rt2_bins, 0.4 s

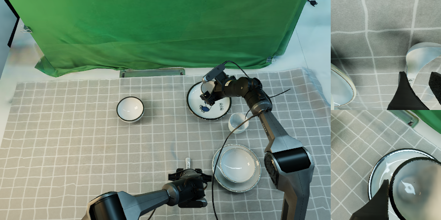R 530 -114 114, 42 40 -82, 69 -72 1, 75. L 226 -24 31, 35 -1 -94, 3 100 1, 35. Camera 30 37 971, 44 2 -90, 1 -100 -2

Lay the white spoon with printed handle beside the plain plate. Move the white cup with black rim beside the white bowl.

0 120 141 127 128 128 119 168 136 156 151 127 128 150 163
